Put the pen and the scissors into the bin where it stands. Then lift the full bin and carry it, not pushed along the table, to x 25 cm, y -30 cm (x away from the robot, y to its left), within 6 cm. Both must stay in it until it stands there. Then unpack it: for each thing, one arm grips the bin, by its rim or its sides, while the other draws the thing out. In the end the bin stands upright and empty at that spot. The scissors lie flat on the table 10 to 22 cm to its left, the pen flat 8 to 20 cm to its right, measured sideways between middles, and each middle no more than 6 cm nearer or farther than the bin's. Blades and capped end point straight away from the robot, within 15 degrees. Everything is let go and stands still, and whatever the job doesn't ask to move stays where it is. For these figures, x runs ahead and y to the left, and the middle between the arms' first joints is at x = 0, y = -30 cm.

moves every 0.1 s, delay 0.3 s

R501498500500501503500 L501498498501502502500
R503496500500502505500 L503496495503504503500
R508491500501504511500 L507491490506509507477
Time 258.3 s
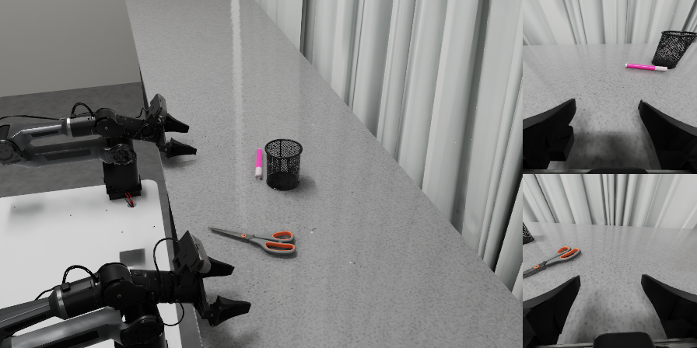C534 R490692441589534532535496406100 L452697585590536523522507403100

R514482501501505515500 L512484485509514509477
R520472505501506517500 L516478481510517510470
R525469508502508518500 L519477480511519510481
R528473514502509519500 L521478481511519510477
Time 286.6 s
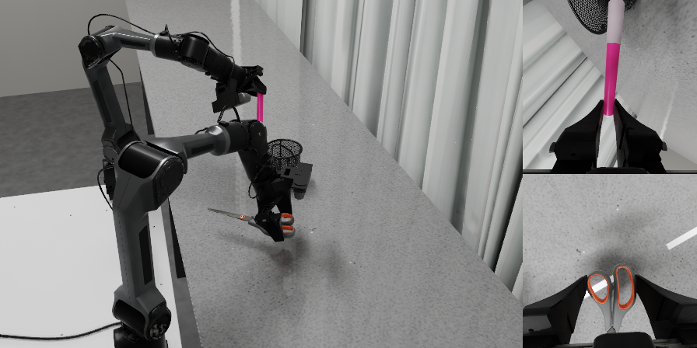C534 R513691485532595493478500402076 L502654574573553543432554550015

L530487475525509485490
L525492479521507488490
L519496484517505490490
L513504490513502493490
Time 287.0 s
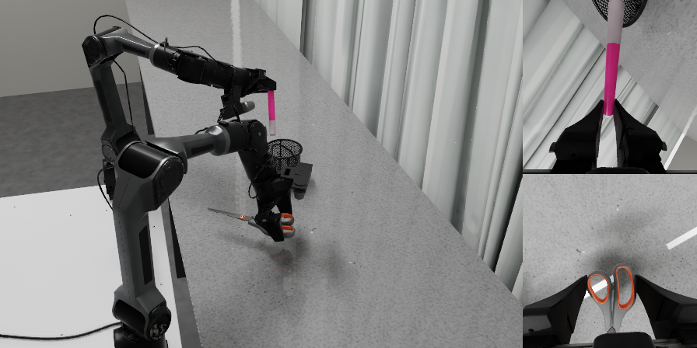C534 R513691485532595493478500402076 L509650567583535543444552565015

L510511493510500494490
L508519494509500495490
L508524494508499496490
L508525494508499496490
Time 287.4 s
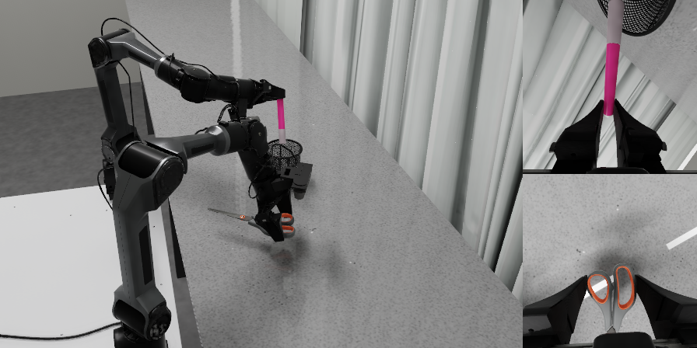C534 R513691485532595493478500402076 L513654562587527541451549572015

L507522495508499495490
L506514497508499495490
L506508498508499494490
L505504500508499494490
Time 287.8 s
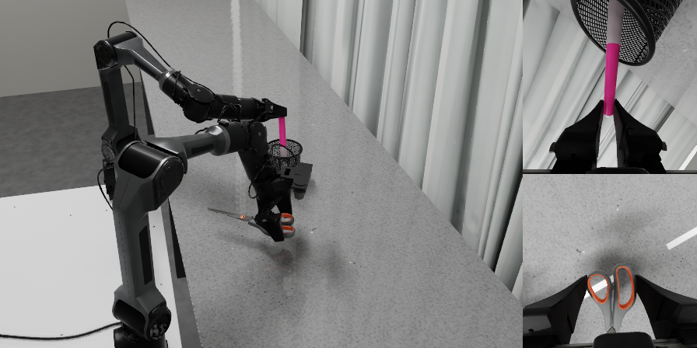C534 R513691485532595493478500402076 L514667559587528541450548572015

L505502501508499494490
L504500501508499494490
L504497501508499494490
L504494502508498494490
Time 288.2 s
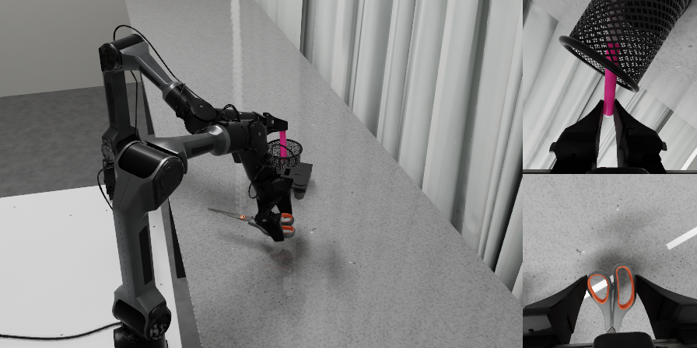C534 R513691485532595493478500402076 L514673558587528540451549572015

L504494503508498494490
L503494503508498494490
L503494503509498494490
L503492504509498494490
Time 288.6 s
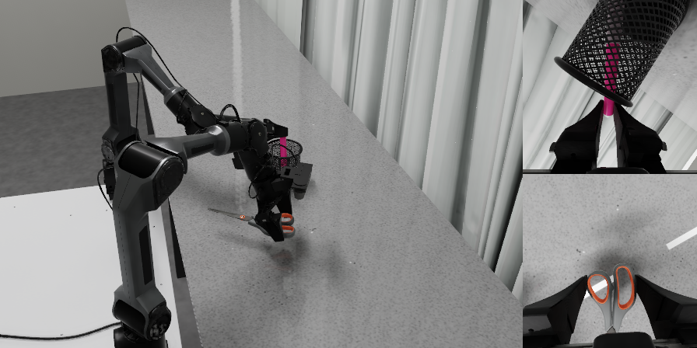C534 R513691485532595493478500402076 L515676557587529540451549572015

L503490505509498494490
L502490506509498494490
L502490506509498495490
L502490506508497495490
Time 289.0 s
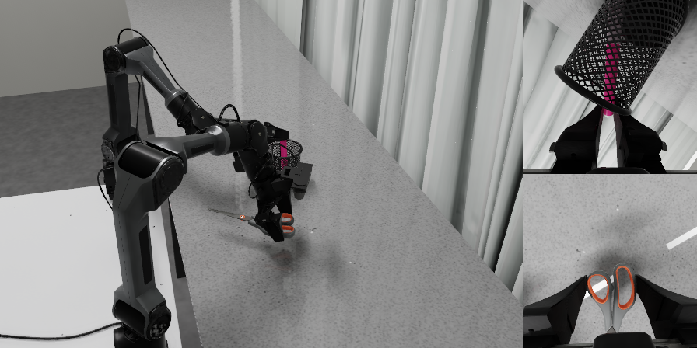C534 R513691485532595493478500402076 L515677557588528539452549572015

L502490506508497495490
L502491506507497495490
L501491506505498496490
L500492505503498497490
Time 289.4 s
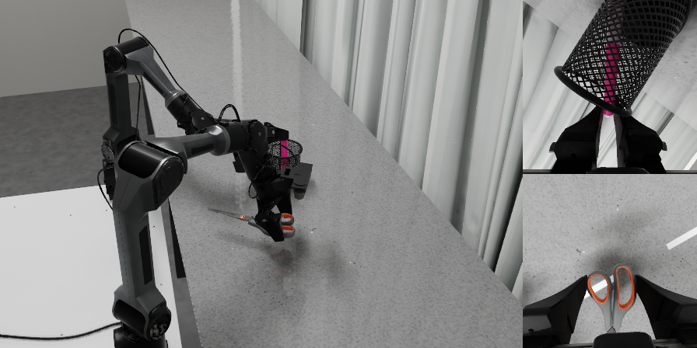C534 R513691485532595493478500402076 L515677557588526541452547574015

L500493503502499498490
L500494502
L501495500
L501496500
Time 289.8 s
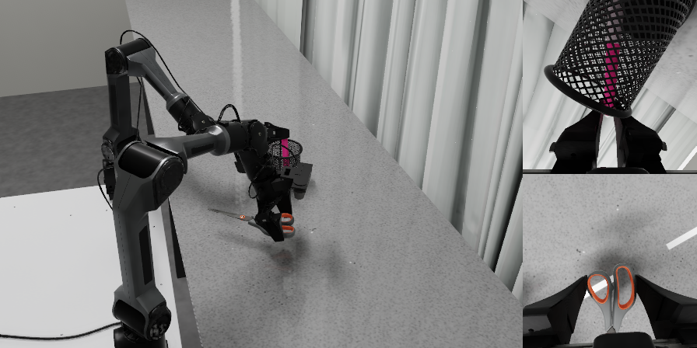C534 R513691485532595493478500402076 L515676558587523543451546574015

L501496500
L501496499
L501496499
L501497499
L501497499
L501497499
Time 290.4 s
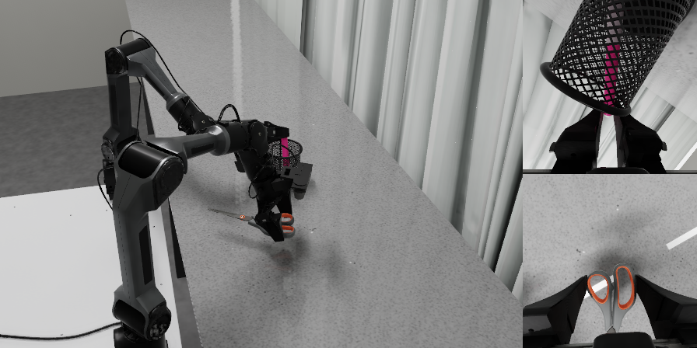C534 R513691485532595493478500402076 L515676558587523543451545575015

L501497499
L501497499
L501497500
L501497499
L501497499
L501498499
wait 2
L501498500501501499520
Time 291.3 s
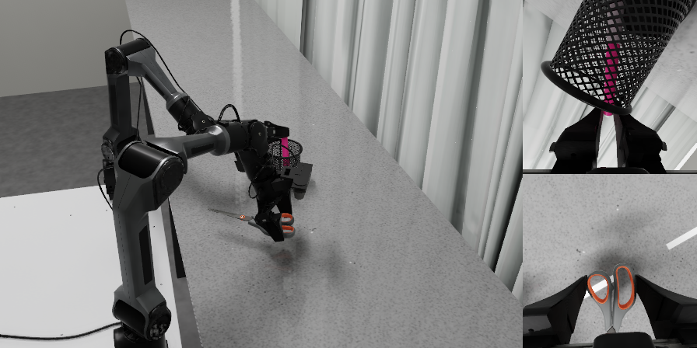C534 R513691485532595493478500402076 L515675558587522543451546575015

L501498500501501499520
L501499499501501499515
hold
hold
hold
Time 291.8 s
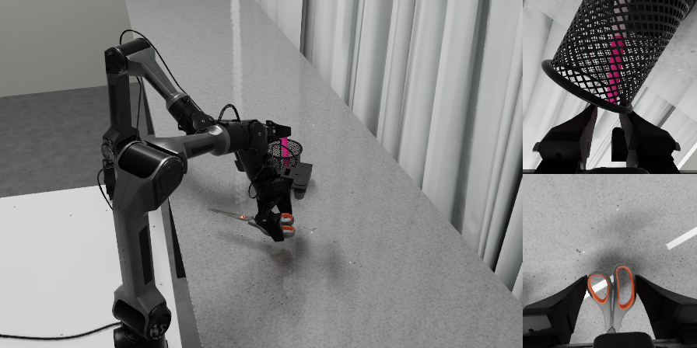C534 R513691485532595493478500402076 L515675558587522543451546574033

hold
R503495503500499498490 L496496497
R505489507500497495490 L492493494
R510479515500495490490 L483487490501502500500
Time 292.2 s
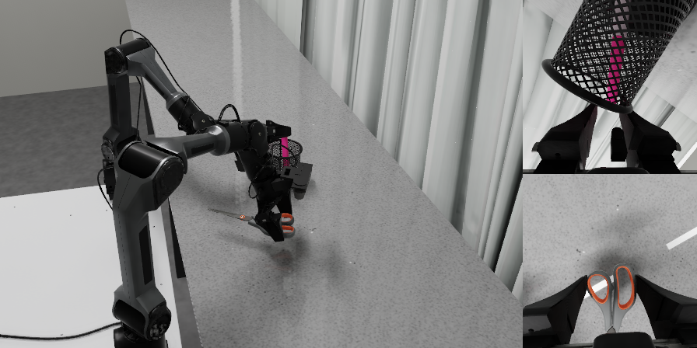C534 R513691485532594493478501402076 L515675558587522543452546574033

R514471520500493486490 L476484488500502501500
R512474518500494488490 L477489491
R513473519500494487490 L476495498495498504510
R514472521500494486490 L476500504490496505510
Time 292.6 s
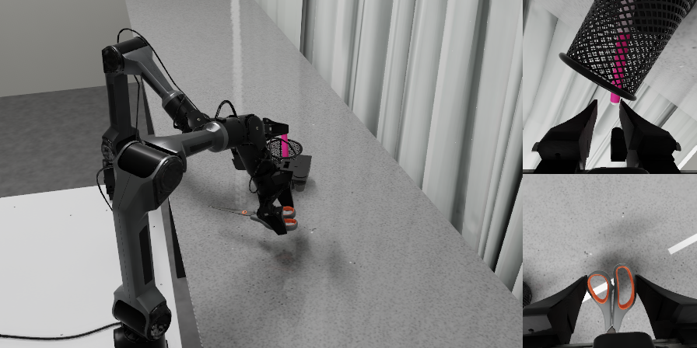C534 R515686490540591496483503402076 L512670555590519540456547577033

R514473522500494486490 L476505508488494506505
R515471524500494485490 L477509514484492507518
R515469526499493484490 L478513520481490508518
R514470524499493484490 L479515522480490508509
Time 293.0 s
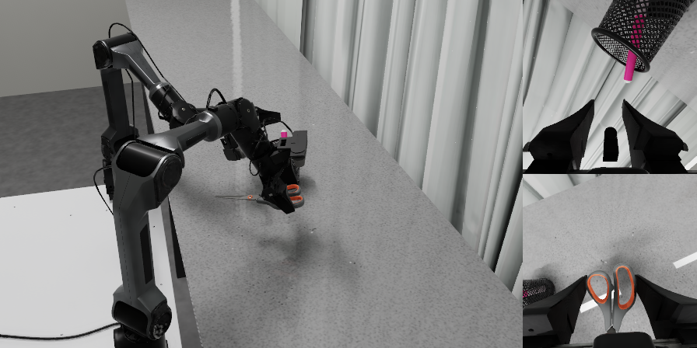C534 R519675497554584501491507401076 L507660553592514537462551577047

R514468525499493483490 L480516522478490508518
R514466526500493483490 L481518521476491508517
R513466526500493483490 L482520518476492508509
R513464527500493482490 L483520516476493508518
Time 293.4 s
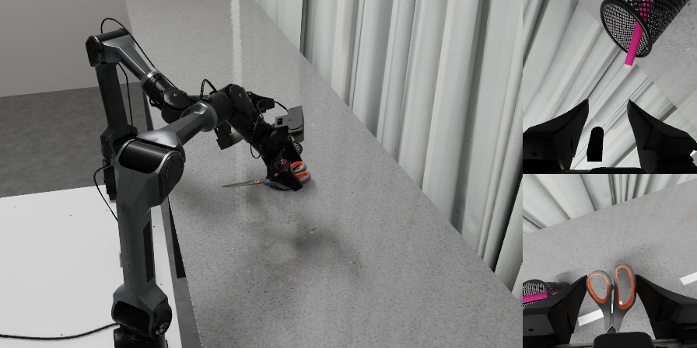C534 R521666505566575505499508400076 L502655559590516540459563567072

R513463530500493481490 L484521513475494508518
R513463529500493482490 L485522510476495508509
R512462531500493481490 L485522508475496508507
R511460532500492480490 L485522506475497507506
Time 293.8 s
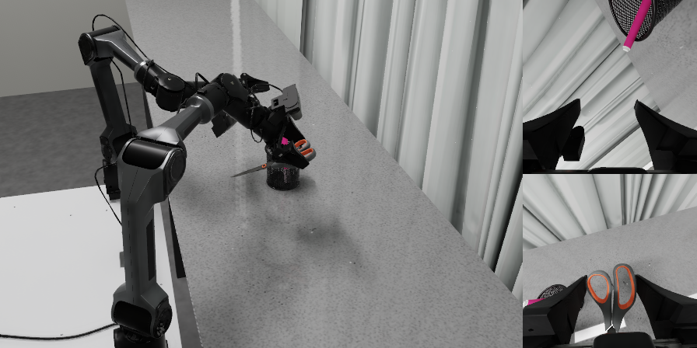C534 R524656513576564510507508401076 L498651566588520544457574552094

R510461531500492480490 L487522503475498507500
R508458531500492480490 L488522501475499507500
R507455532501492479490 L488522499474500506500
R506455530501492480490 L489522496474501506500
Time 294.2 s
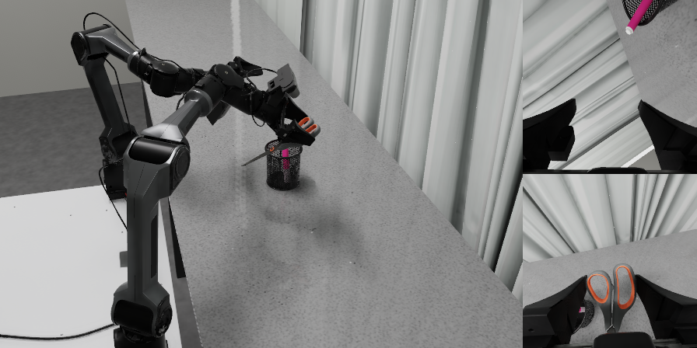C534 R526648522585551515513507401076 L493647573586524546458583536099

R505454532501492478490 L490521495473501505500
R504452533501492477490 L490521494473501505500
R503456530500492479490 L492521490474502505500
R502460530500492479490 L493520489474503504500
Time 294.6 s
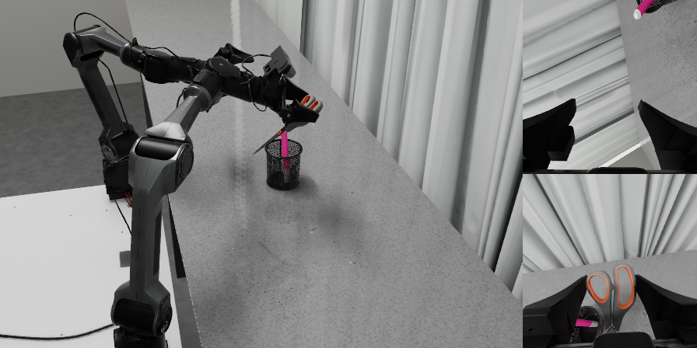C534 R528640531590539520519506402076 L488645579584527547459589521099

R502464528500493480490 L494519487475504504500
R501467527501494481490 L496518484476504503500
R500470521501494484490 L500519480478506503500
R498472515501495487490 L502518478478507503500
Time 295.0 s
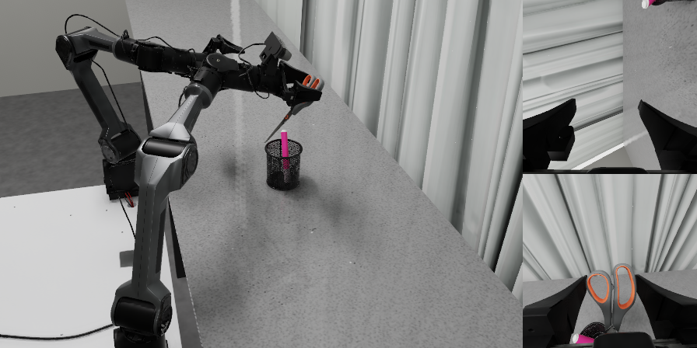C534 R529633542594522526526502403076 L481644585582532548463593502099

R498473511501496488490 L502518477479507503500
R498473508501496489490 L503517475479507503500
R497474507501496490490 L505516474480508503500
R497474506501496490490 L506517474481508503500
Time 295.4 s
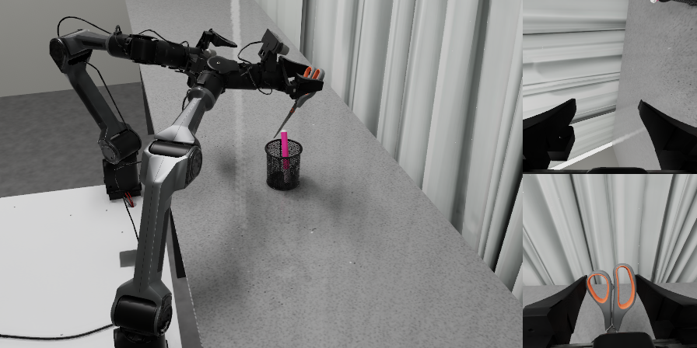C534 R529632547595515528529499404076 L478643588581534548466594492099

R497474503501497491490 L506517474481508503500
R497474501502497492490 L507516473481509502500
R497474499502498493490 L509516471482509503500
R497474499502498493490 L512516468484510503500
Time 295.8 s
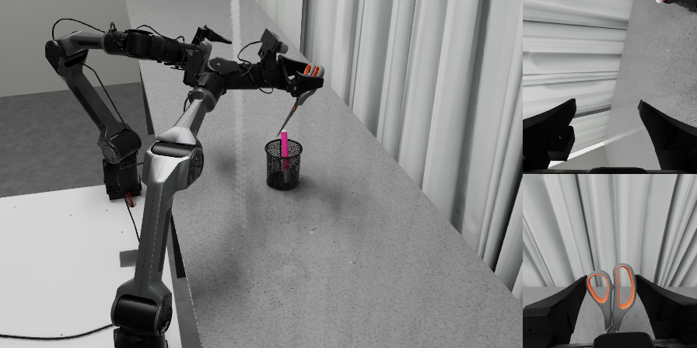C534 R530632549595512529530498405076 L475642591580536547469593483099

R497474498502498493490 L514516466486511503500
R497475497501498494490 L515517466487511503500
R497478498501498495490 L515517466487512504500
R497482497502498496490 L515517466488512504500
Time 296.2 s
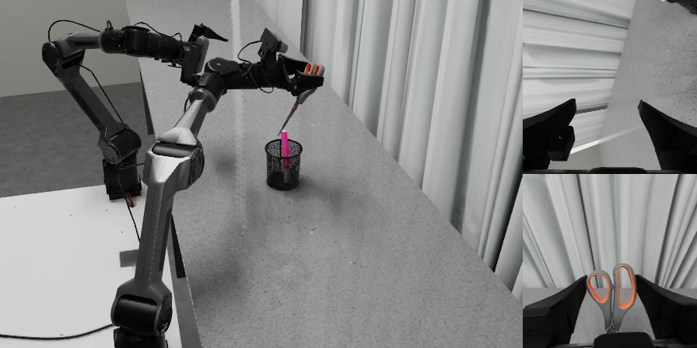C534 R530630550595510530530497405076 L474642591580537547470593478099

R498487497502499498490 L515517466488512504500
R499493498 L514515468489511503500
R500501500 L511512473490509502500
R500503500 L508511478492507502500
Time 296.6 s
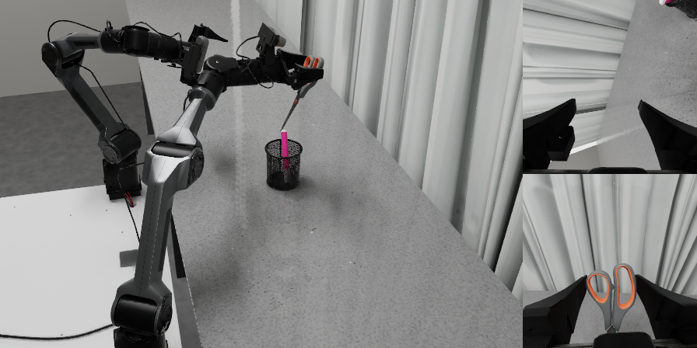C534 R529625549595506532532497405076 L474643590581538545470592476099

R500503500 L505508484493505502500
R500503500 L502506490495503501500
R500503500 L501503495497502501500
R500503500 L500502498
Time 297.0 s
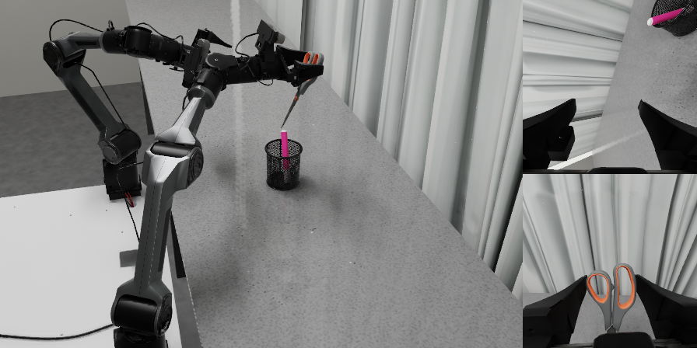C534 R529625549595506532532497405076 L477645585583542537467590473099

R500503500
hold
hold
hold
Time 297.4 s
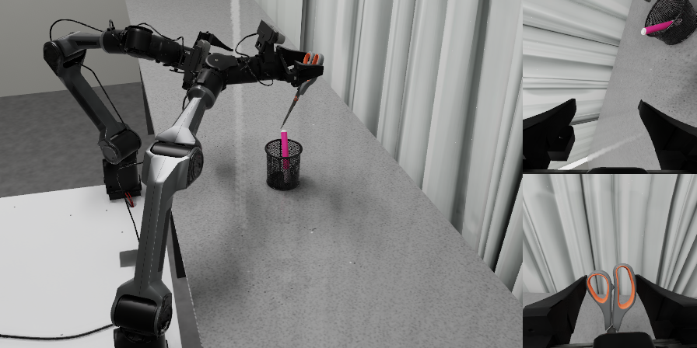C534 R529625549595506532532497405076 L477646583584543534466589471099

hold
hold
hold
R500504500
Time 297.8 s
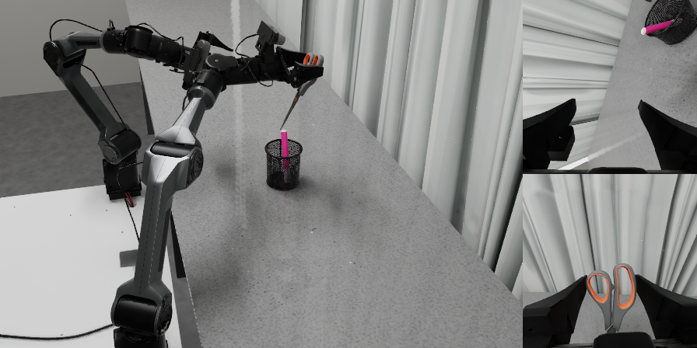C534 R529625549595506532532497405076 L477646583583543534466589471099

R500508500499501501490
R500517500499502501490
R500524500499503502490
R501531499499504503490
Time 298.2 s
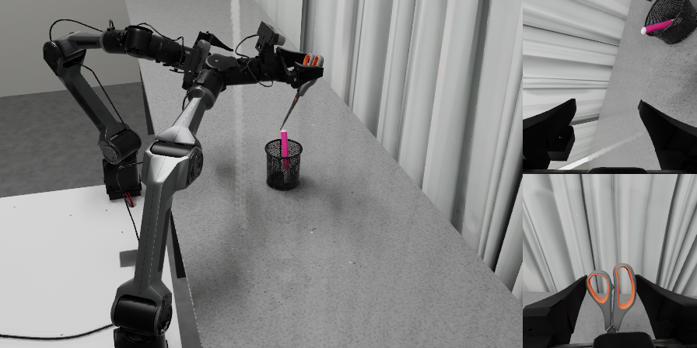C534 R529627549595508532532498405076 L477646583583543534466589471099

R502533497499505503490
R502533496498506503490
R502533494498506502490
R502534494498506502490
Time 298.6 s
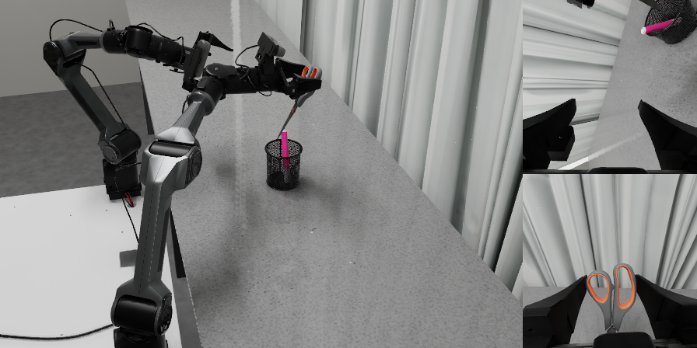C534 R528638550595512530531498405076 L477646583583543534466589471099

R503536494497507503490
R503534494498507503490
R503533494497507502490
R503530494497506501490
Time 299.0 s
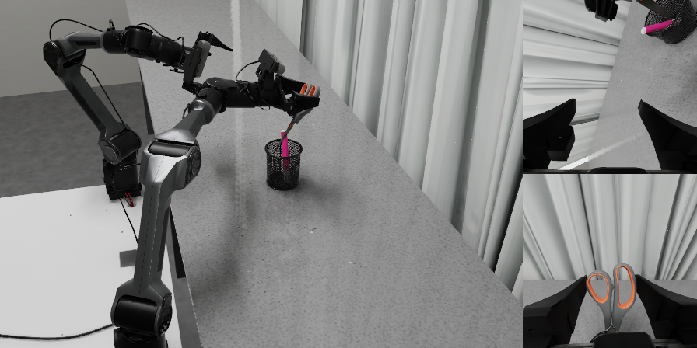C534 R528647550595516528528499404076 L477646583583543534466589471099

R503526494497506501490
R503521494497506500490
R503518493497506500490
R503517493496506500490
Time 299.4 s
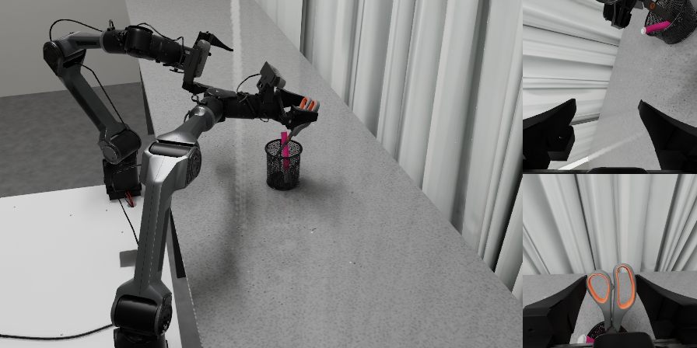C534 R528656550595520526526499403076 L477646583583543534466589471099

R503515492496506499490
R503512492496506499490
R503512492497506499490
R503513492497506499490
